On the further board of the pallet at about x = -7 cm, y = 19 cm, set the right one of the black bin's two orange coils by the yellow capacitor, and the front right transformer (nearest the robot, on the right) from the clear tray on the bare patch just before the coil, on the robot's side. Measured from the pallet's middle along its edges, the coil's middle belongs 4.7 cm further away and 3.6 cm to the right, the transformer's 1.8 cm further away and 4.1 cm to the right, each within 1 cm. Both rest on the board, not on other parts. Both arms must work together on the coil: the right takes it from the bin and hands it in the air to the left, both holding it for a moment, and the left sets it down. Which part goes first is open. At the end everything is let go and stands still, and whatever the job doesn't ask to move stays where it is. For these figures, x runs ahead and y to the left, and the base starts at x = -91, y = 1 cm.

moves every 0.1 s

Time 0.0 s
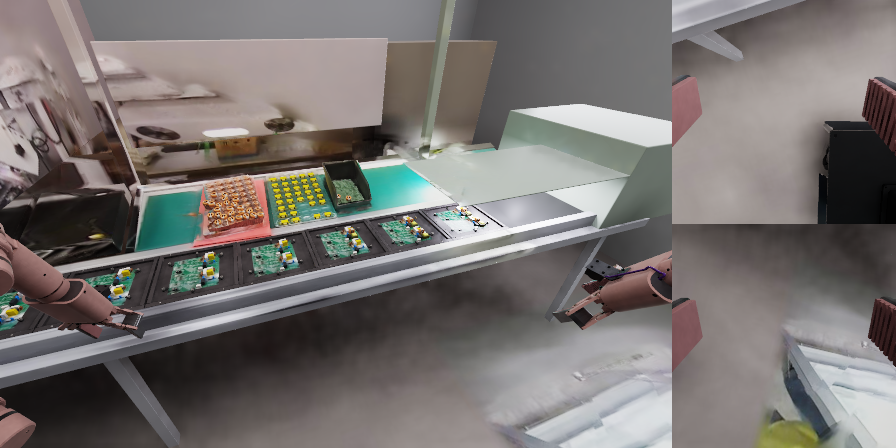C533 R609611348499586551582472550082e650587306 L385632347499596528600501500081e363606300 E500534

R500493500e500493500 L500493500e500493500 B500500502
R500486499e500486500 L503485501e501486500
R500483500e500484497 L503482502e502483497
R500484500e499485493 L503482502e504482492
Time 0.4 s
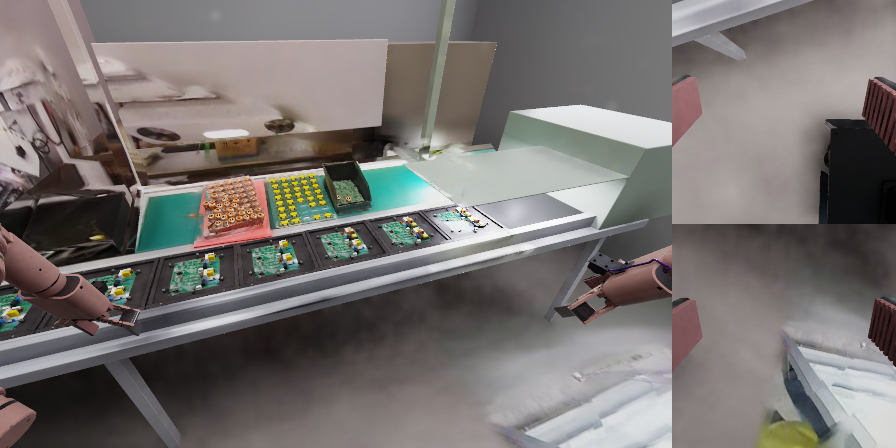C533 R609607348498586551582472550082e651584308 L385629347499596527600501500081e363603302 E500534

R500482499e499483493 L503480501e503479492
R501483499e498485491 L503482502e504480488
R500482499e498484491 L503480501e504479489
R500483499e498483492 L503480500e503479491
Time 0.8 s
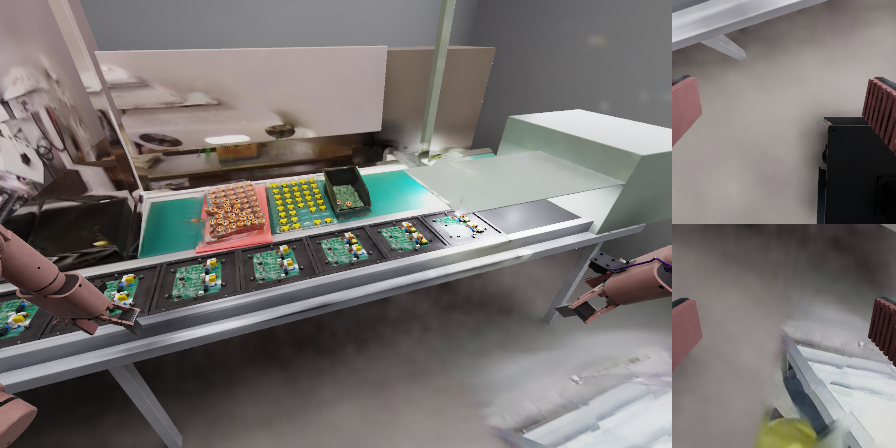C533 R609607348498586551582472550082e651583308 L385629347499596527600501500081e362603303 E500534

R500483500e498485490 L503482502e504480488
R500482499e498484491 L503481501e504479488
R500482499e498484492 L503481500e504479490
R500483499e498486490 L503482501e505480487
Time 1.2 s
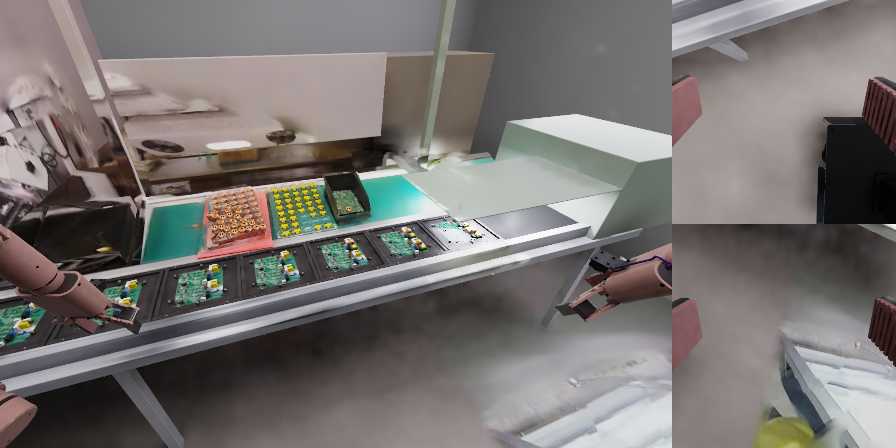C533 R609606348498586551582472550082e651583308 L385628347498596527600502500081e362603303 E500534

R500482498e498484490 L503480501e504478487
R500482499e498484491 L503480501e504478489
R501490500e498492489 L502488502e504486487
R500497499e498498489 L503495500e504492486
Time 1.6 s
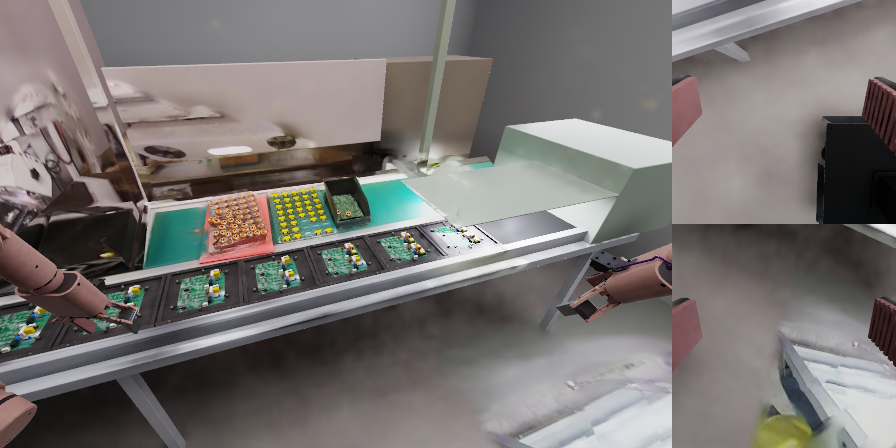C533 R609607348499586551582472550082e651583308 L385629347498596528600502500081e362603303 E500534

Re498502490 L503498501e505496487
R500498498e498499494 L503497500e503496492
Re499500495 L503499501e502498494
Re499500495 L503499501e503498494
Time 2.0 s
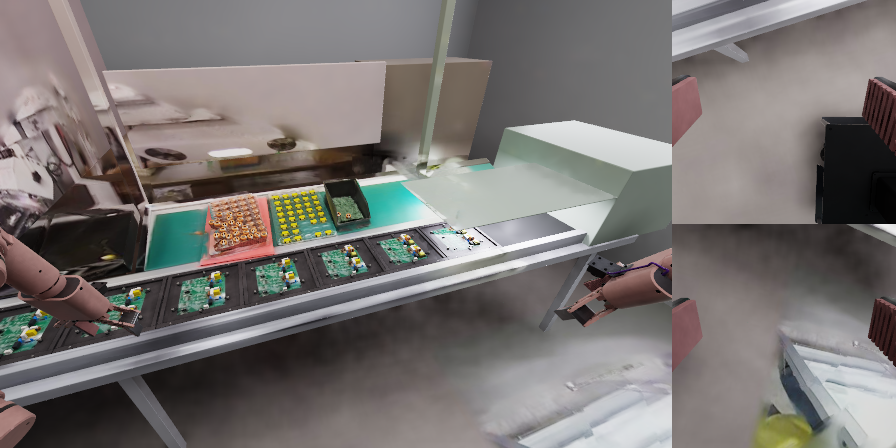C533 R609609348499586550582472550082e651585307 L385630347499596528600501501081e363605301 E500534

Re499502495 L502500500e503499494
Re499501495 Le502498494
Re499501495 Le501498494
B505499502
B510499503
B515498504
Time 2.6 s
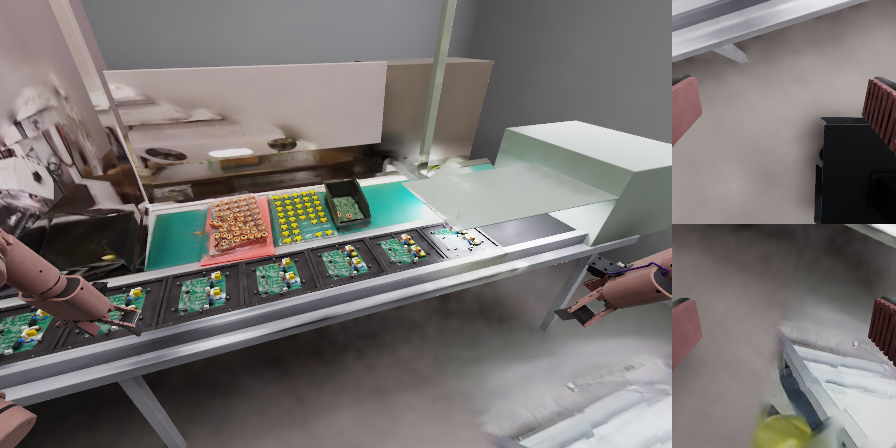C533 R609609348499586550582472550082e651585307 L385630347499596528600501500081e363605301 E500534

B518498506
B519498506
B519498506
B519497507
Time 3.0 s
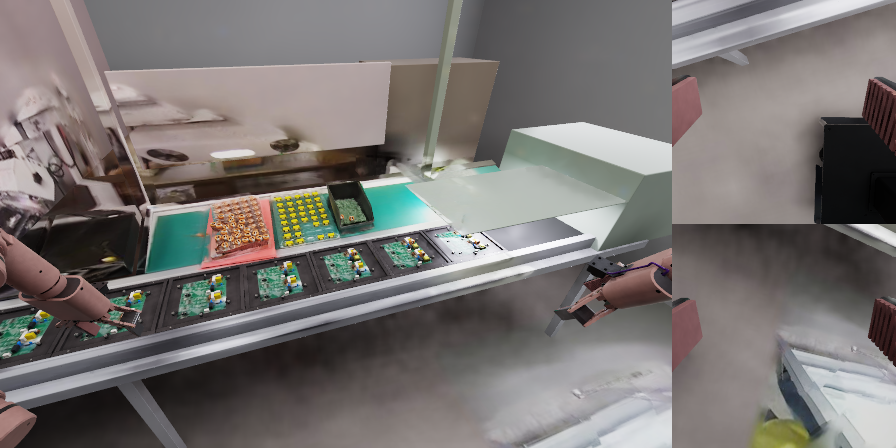C533 R609609348499586550582472550082e651585307 L385630347499596528600501500081e363605301 E500534

B519497506
B519497507
B519497507
B519497506
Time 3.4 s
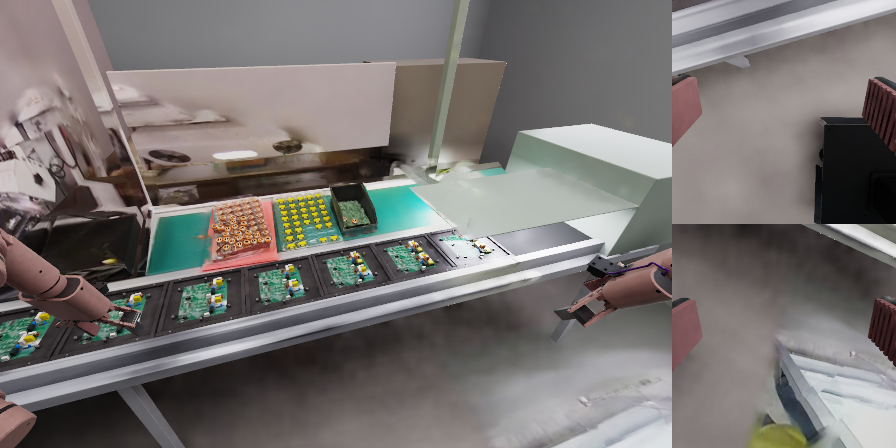C533 R609609348499586550582472550082e651585307 L385630347499596528600501500081e363605301 E500534

B519497506
B519497506
B519497506
B519498506
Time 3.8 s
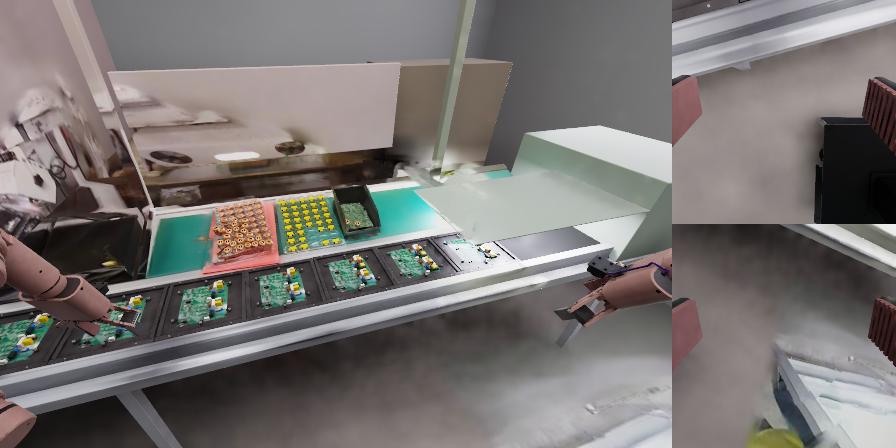C533 R609609348499586550582472550082e651585307 L385630347499596528600501500081e363605301 E500534

B519498506
B519498507
B519497507
B519497507
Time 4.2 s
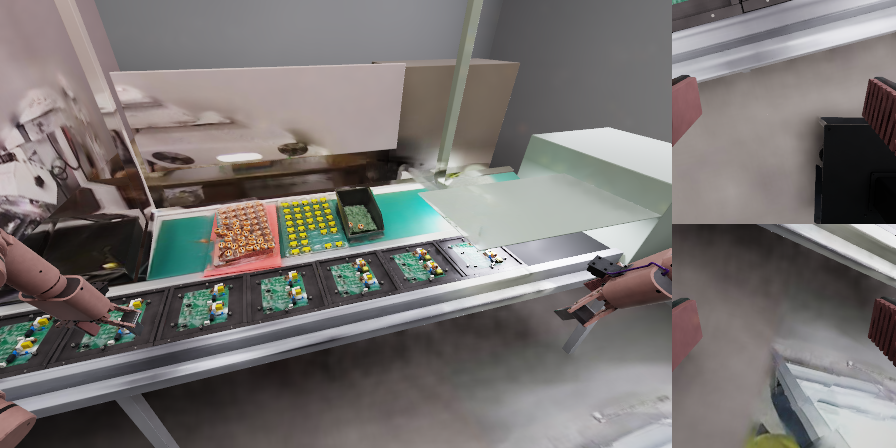C533 R609609348499586550582472550082e651585307 L385630347499596528600501500081e363605301 E500534

B519497506
B519497506
B519497506
B519497506
